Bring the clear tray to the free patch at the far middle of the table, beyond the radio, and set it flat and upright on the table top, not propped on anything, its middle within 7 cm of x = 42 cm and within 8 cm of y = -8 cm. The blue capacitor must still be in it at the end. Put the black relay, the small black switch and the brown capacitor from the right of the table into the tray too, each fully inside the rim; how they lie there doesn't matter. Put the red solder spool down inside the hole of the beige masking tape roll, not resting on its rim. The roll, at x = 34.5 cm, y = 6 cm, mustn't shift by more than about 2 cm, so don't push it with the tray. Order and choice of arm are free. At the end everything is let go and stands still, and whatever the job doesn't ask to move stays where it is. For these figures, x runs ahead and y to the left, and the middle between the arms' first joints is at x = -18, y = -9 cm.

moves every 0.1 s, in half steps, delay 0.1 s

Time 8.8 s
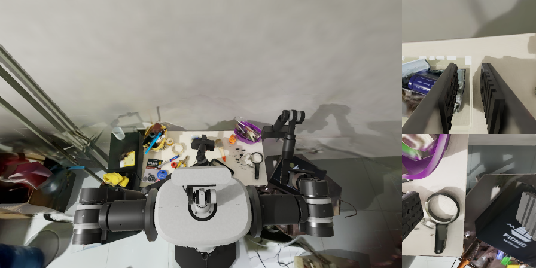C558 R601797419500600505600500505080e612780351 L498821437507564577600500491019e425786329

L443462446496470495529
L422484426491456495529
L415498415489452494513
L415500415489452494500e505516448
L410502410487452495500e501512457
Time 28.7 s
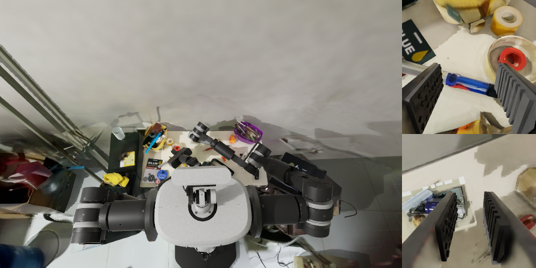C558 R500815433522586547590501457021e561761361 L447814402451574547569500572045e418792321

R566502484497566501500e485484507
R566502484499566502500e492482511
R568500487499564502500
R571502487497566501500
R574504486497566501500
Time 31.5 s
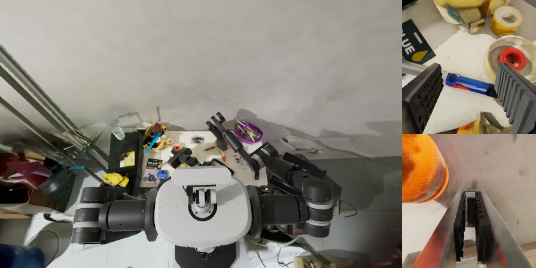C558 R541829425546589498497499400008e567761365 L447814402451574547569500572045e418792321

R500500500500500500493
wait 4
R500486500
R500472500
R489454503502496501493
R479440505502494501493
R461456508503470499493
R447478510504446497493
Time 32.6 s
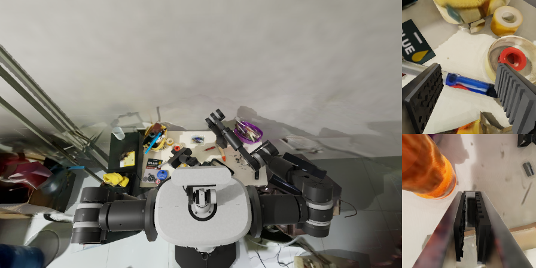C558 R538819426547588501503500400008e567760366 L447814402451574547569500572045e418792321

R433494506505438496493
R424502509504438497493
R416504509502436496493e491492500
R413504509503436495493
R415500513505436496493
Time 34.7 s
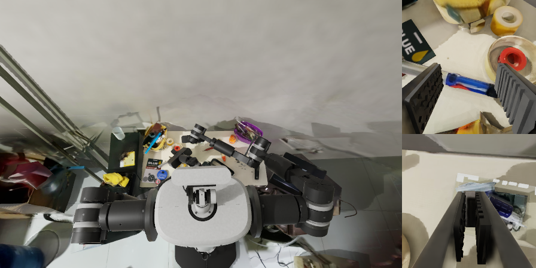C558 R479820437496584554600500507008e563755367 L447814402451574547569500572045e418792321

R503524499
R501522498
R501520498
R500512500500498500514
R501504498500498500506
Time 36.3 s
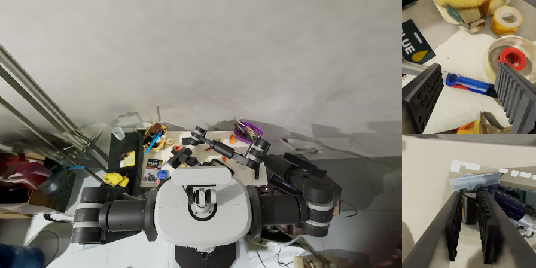C558 R480825437496584554600500508014e565757367 L447814402451574547569500572045e418792321

R522454489500490500508
R545444481500482500508
R587472470500468500500
R610496457500454500500
R630512455499454497500
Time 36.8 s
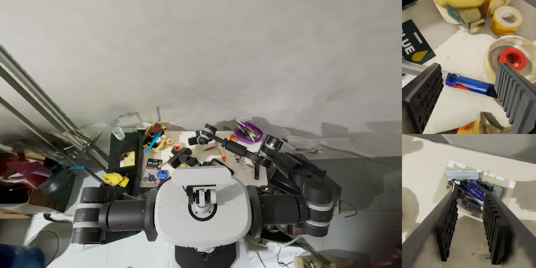C558 R490815430484584551596501528021e584758370 L447814402451574547569500572045e418792321

R640518456500456496500e685510483
R638514452500456496500e677498472
R638516448497460496500
R637512450499458497494
R637508450499456497494
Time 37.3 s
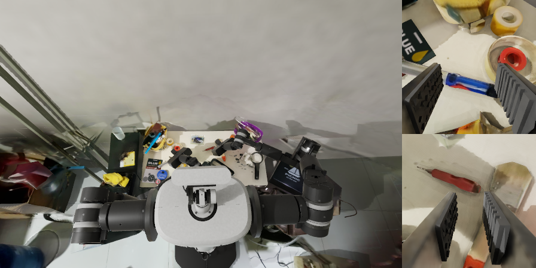C558 R521817415465586538574500567020e630757366 L447814402451574547569500572045e418792321

R637502450499458497500
R635498449499460497500
R612506461499468497500
R586514472499476497500
R543522487499488497500
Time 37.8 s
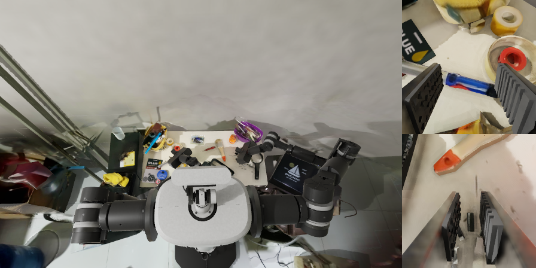C558 R550818401453586522543500590016e662742355 L447814402451574547569500572045e418792321

R512528500
R498516499
R498506499
hold
hold
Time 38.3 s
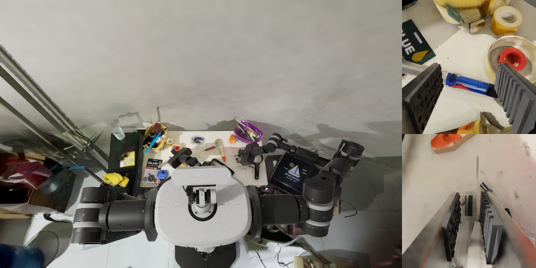C558 R554821400454586520540500592016e665741353 L447814402451574547569500572045e418792321

hold
R495512502499500497500
R491526504497498494500
R486526504
R485518506
R489518503
R490518501
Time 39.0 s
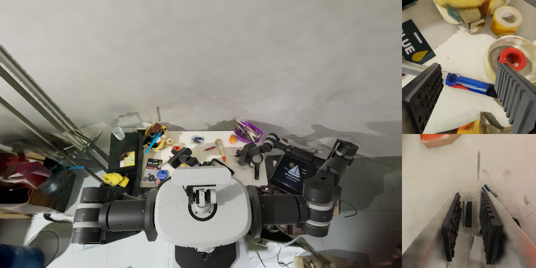C558 R551827401456588518539500592016e661744355 L447814402451574547569500572045e418792321

R494510499
hold
R500500500500500500484
R500500500500500500484
R500500500500500500495
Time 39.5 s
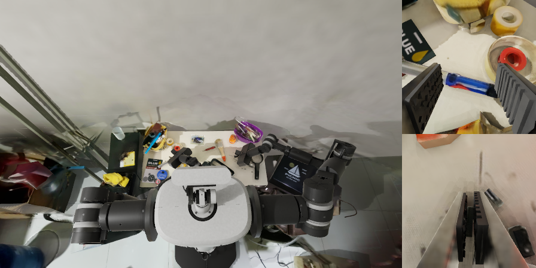C558 R550828402456588519539500592006e660745355 L447814402451574547569500572045e418792321

R500500500500500500495
R499500502500500500495
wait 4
R500484500
R500468500
R488448509502506501495
R476436519502510501495
R439452540504532500495
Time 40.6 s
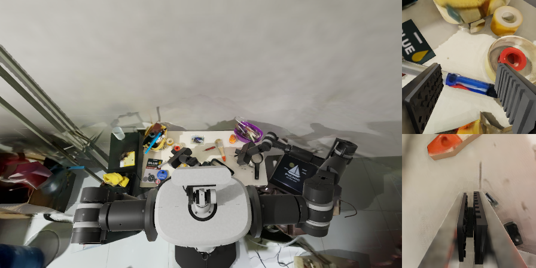C558 R549822402457588519542501591005e657744357 L447814402451574547569500572045e418792321

R409472558505556498495
R380482557506558501495
R371490557506558501495
R367494560506558501495
R365490559505558503495
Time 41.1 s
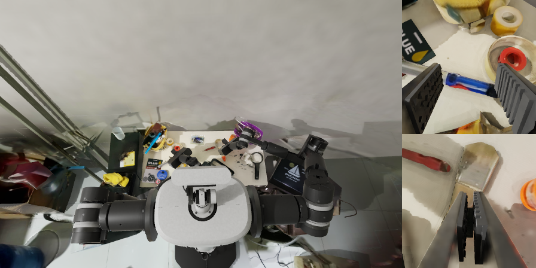C558 R527817419476587543582494557005e628754368 L447814402451574547569500572045e418792321

R368492558504560502495
R369494556504558502495
R384500546504550502495e305500482
R397504535502540501495e326484476
R434512516499526502495
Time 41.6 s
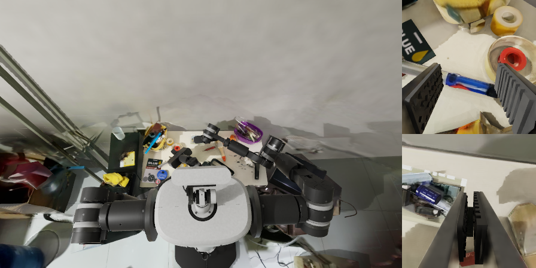C558 R499817436503584553600492506005e581760370 L447814402451574547569500572045e418792321

R463514500499510502495
R488510500
R496504500
R498500499
hold
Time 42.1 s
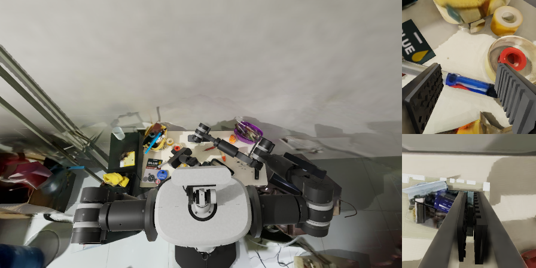C558 R493819437508585552600493497005e568758367 L447814402451574547569500572045e418792321

hold
R500504513
R501508528
R501516523
R502520517
R501522507
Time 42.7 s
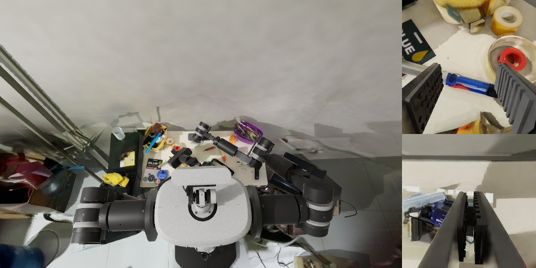C558 R493822441508585552600493497005e567757368 L447814402451574547569500572045e418792321

R499520502
R501512498500502500514
R501504498500502500507
hold
hold
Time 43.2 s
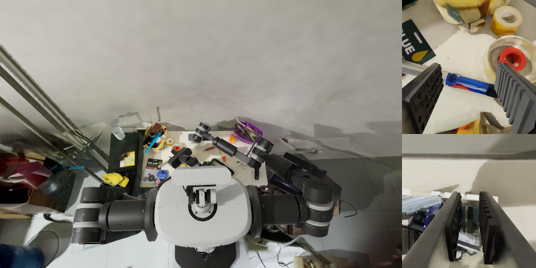C558 R494825442508585553600493497014e566757367 L447814402451574547569500572045e418792321

hold
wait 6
R500484500
R500470500
R518450492
R535430485502498501500
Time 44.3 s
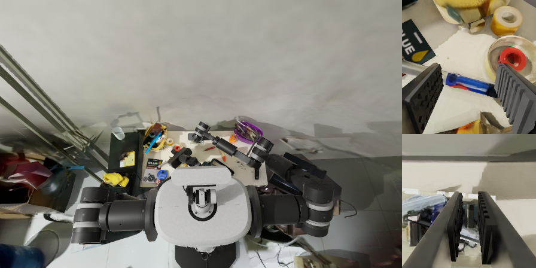C558 R494821441508585552600493496012e568757368 L447814402451574547569500572045e418792321

R571438475502496505538
R599450461501494507538
R603462461502496505521
R601472466502498505500
R572482478
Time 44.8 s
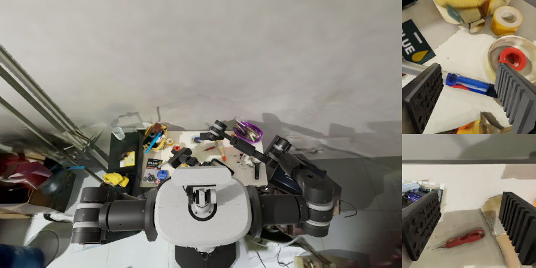C558 R513806432502585553600498500050e591761370 L447814402451574547569500572045e418792321

R549490486502498501500e548514487
R522498494e520512488
R508502498
hold
hold
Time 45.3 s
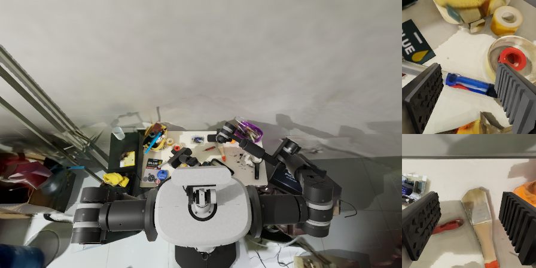C558 R521804429500585553600500501050e602763368 L447814402451574547569500572045e418792321

hold
hold
hold
hold
hold
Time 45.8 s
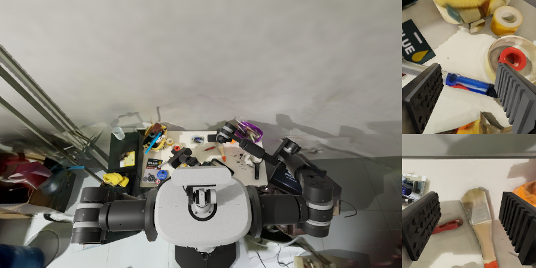C558 R521804429500585553600500501050e602763368 L447814402451574547569500572045e418792321

hold
hold
hold
hold
hold
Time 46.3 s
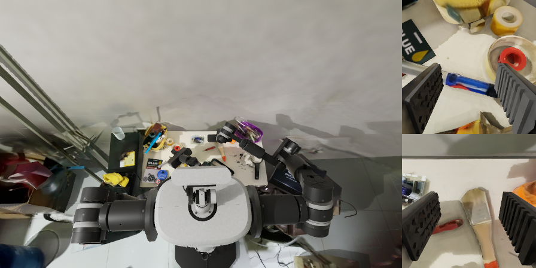C558 R521804429500585553600500501050e602763368 L447814402451574547569500572045e418792321

hold
hold
hold
hold
hold
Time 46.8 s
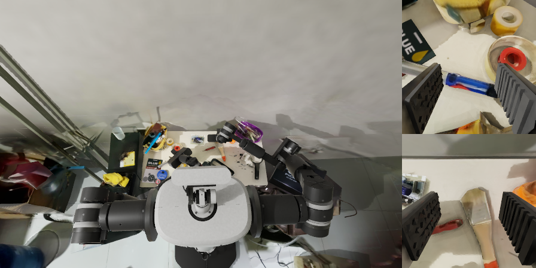C558 R521804429500585553600500501050e602763368 L447814402451574547569500572045e418792321

done
